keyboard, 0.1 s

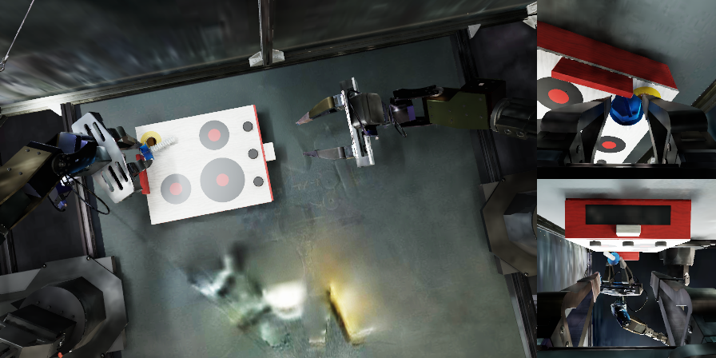R 69 649 123, -92 36 -18, 20 1 -98, 50. L -237 675 96, 23 97 13, -51 1 86, 30. Camera 767, 0 100 7, 100 0 0

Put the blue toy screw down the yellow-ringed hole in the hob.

L> r6 x30
